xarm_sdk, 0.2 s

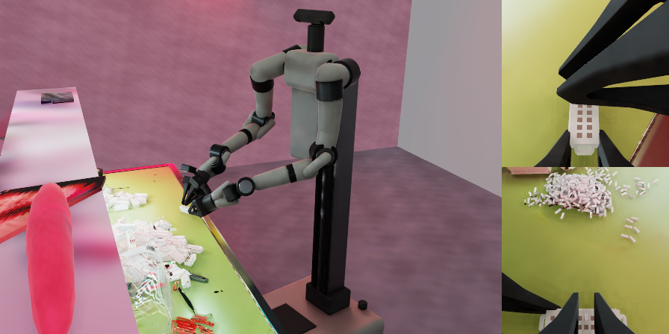R 494 -161 43, 78 28 -55, 34 -94 -1, 9. L 483 -132 17, 28 -80 -53, -94 -33 -1, 16. Base. Camera 1340 1410 825, -55 -76 -34, -81 59 0
right.set_servo_cartesian([494.4, -160.9, 42.8, -179.2, -56.3, 19.0])
right.set_gripper_position(90)
left.set_servo_cartesian([482.8, -132.0, 17.0, -179.5, -58.3, -71.2])
left.set_gripper_position(150)
base.move(0.0, 0.0, 0.0)

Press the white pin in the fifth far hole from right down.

right.set_servo_cartesian([494.5, -160.9, 43.0, -179.2, -56.3, 19.0])
right.set_gripper_position(88)
left.set_servo_cartesian([481.5, -132.6, 15.2, -180.2, -57.9, -70.7])
left.set_gripper_position(84)
